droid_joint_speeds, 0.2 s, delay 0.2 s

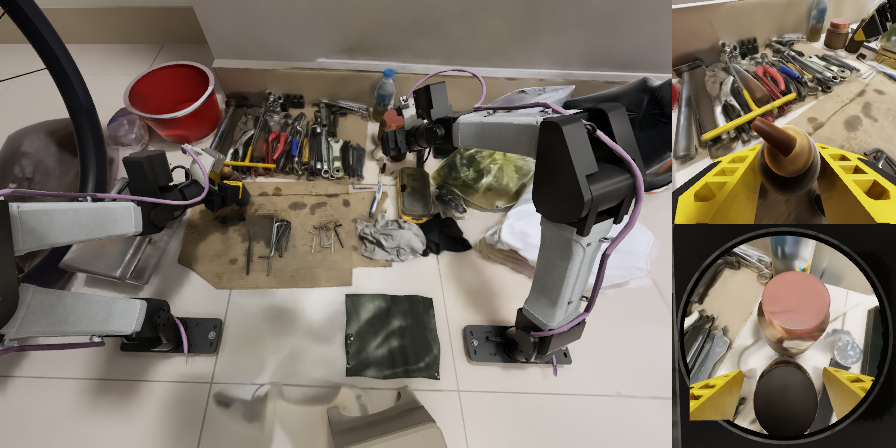R joints 21 125 87 -11 1 1, 522 -162 56, 62 22 -76, 34 -94 0, 84. L joints 1 85 27 21 31 20, 352 283 85, 70 -50 -51, -57 -82 2, 45. Camera -33 3 613, 46 2 -89, 3 -100 -1

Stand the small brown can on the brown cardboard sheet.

[0.00, 0.00, 0.00, 0.00, 0.00, 0.00, 0.13, 0.00, 0.00, 0.01, -0.01, 0.00, 0.00, 1.00]
